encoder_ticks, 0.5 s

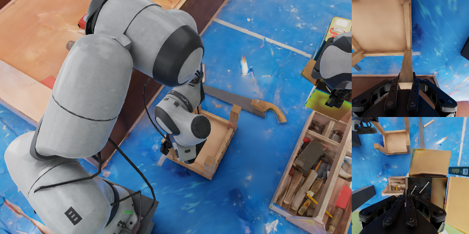R joints 3 8 8 -133 -2 140 -68, 507 -206 473, 0 0 -100, 98 -19 0, 3. L joints -21 47 7 -138 91 157 -10, 321 282 173, 6 47 -88, -99 15 1, 36. Camera -4 3 1184, 39 25 -89, 38 -92 -9
2080,2134,2139,534,2027,3646,1277,3,1811,2586,2123,483,3078,3834,1935,36

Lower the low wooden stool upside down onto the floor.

2080,2134,2139,534,2027,3646,1277,0,1814,2590,2128,488,3089,3837,1924,62
